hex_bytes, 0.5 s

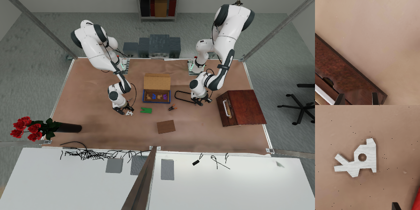R -322 971 278, 2 100 0, -85 2 53, 88. L 483 863 322, 63 77 -10, -47 49 74, 35. Camera 1063, -1 95 31, 100 1 0

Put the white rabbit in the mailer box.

7FA8057FF80080080000076F56B97E7BF77D39D997
